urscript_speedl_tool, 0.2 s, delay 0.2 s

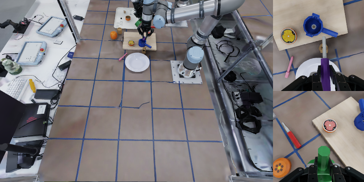R 75 874 1304, 33 91 -24, -59 0 -81, 21. L 95 810 956, -2 100 -7, 96 0 -27, 19. Camera 1000, 3 88 48, 100 -3 0

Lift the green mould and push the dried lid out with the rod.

speedl(in_tool([-0.028, 0.109, 0.060, 0.01, -0.90, -0.95]), a=5) # right
rq_move(255) # right
speedl(in_tool([-0.004, -0.001, -0.001, 0.00, 0.00, 0.00]), a=5) # left
rq_move(254) # left
